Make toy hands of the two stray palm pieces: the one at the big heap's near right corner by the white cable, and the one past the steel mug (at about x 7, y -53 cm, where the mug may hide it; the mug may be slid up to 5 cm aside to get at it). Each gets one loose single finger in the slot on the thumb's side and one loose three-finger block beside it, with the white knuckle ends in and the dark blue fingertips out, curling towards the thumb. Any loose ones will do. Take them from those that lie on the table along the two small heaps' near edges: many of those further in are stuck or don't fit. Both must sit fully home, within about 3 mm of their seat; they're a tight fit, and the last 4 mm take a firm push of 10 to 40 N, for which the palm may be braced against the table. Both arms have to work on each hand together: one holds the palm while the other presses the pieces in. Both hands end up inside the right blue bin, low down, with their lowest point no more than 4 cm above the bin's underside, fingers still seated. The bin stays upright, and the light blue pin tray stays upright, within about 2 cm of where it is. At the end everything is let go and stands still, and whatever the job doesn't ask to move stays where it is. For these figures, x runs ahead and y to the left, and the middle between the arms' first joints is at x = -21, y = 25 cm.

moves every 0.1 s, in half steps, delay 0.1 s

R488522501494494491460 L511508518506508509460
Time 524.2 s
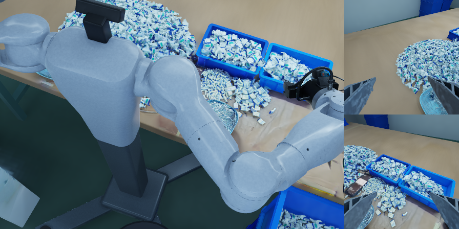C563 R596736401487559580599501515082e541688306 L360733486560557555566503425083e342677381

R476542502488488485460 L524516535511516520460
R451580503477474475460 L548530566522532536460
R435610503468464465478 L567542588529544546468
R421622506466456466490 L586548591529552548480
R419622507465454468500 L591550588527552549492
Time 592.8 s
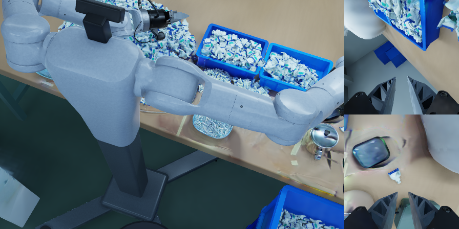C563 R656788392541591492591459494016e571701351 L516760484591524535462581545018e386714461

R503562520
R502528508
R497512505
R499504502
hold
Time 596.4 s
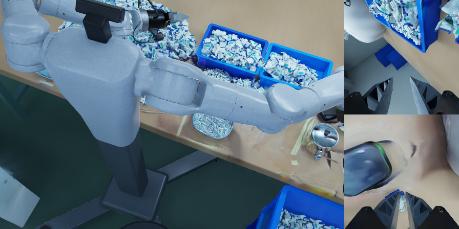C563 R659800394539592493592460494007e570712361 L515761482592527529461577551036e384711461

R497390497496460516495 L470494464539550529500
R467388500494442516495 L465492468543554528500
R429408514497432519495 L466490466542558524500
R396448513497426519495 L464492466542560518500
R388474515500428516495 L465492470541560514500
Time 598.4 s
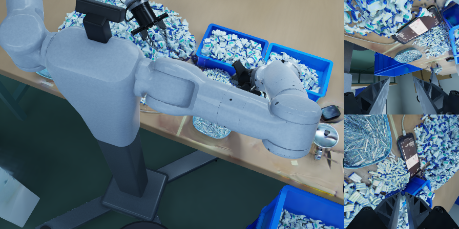C563 R545772424453573550435433537006e564677333 L495762446547557432586489551037e398690468

R368488533554446492495
R366488533558448491495
R366490531558452491495
R365492529560456491495
R365490529561458488495
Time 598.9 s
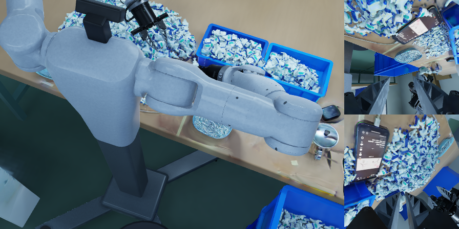C563 R513770433436550558425442468006e568685338 L495762446547557432586489551037e398690468

R396498523545470492495
R427500521532480498495
R468504513516492498495
R489502505
hold
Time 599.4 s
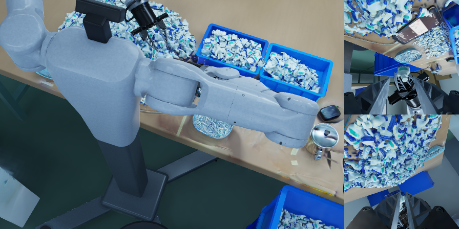C563 R498769437429539559430457444006e571695345 L495762446547557432586490551037e398690468

hold
hold
L507506494496500501500
L513510488493502504500
L522518475489504507500
L531526467487504507500
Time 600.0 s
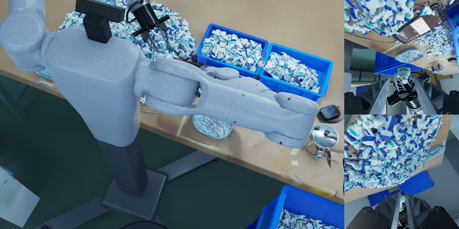C563 R498769437429539559430457443006e571695345 L497765444545555429586494550037e401692469

L523522469493502504500
L515516477
L506508490
L502502493
hold
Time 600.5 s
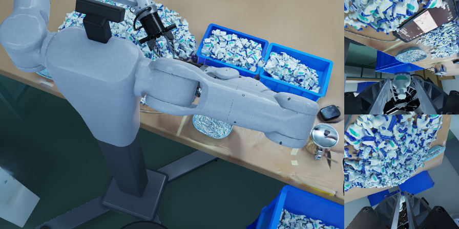C563 R498769437429538559430457443006e571695345 L501768440543553427587497549037e407695469

hold
hold
L498500501499504498463
L496498501498510494463
L499500502499506496475
L501502502500502500476
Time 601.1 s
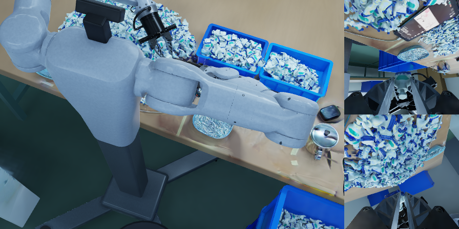C563 R497769437429538559430457443006e571695345 L500768439541552425589495545024e408695469

L501500502500500500476
hold
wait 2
R502500499500500500514
R502500499500500500507
hold
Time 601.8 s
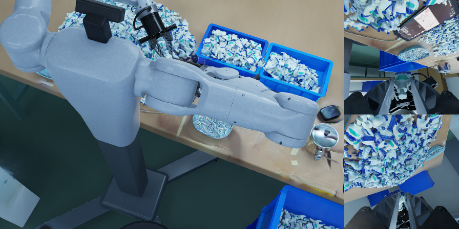C563 R497769437429538559430457443015e571695345 L500768439541552425589495545024e408695469

hold
hold
hold
L500500500500500500494
L500500500500500500494
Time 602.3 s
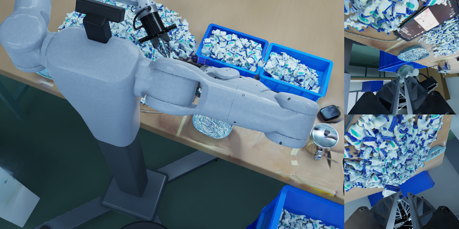C563 R498770437429539559429457444013e571694345 L500768439541552425589495545006e408695469

L500500500500500500495
R510492489
R522488480
R540512473477500485500
R558542470453500469500
R562554484446500458500
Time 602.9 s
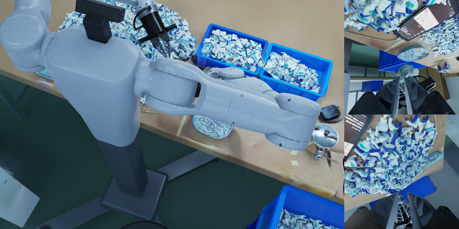C563 R505773431433555549426454451013e570692344 L500768439541552425589495545006e408695469

R556562492443502455500
R548560495445504455500
R549560497447504454500
R542540503459502463500
R531520508473500474500
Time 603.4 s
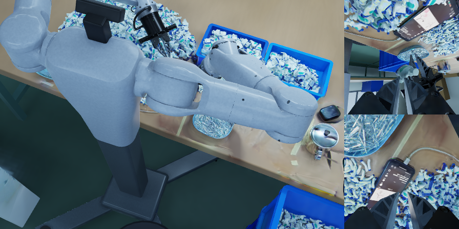C563 R519790426466593511408469476013e572698354 L500768439541552425589495545006e408695469

R535516505475502476500
R536518503474502474500
R544514509475502467500e504466602
R541508516476500465500e496474604
R533508516477500467500
